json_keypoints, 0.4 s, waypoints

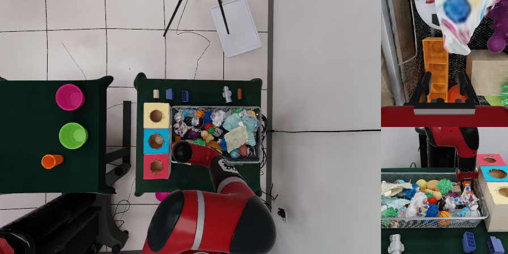R 529 98 49, 0 10 -100, -3 -99 -10, 34. Camera 628 50 1036, 1 -2 -100, -2 -100 2
{"arm": {"points": [528.3, 86.1, 168.7, 529.4, 124.6, 51.8, 527.9, 70.7, 46.6]}}

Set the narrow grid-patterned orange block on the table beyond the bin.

{"arm": {"points": [528.3, 71.6, 168.8, 529.3, 105.2, 51.3, 528.0, 58.9, 47.2]}}
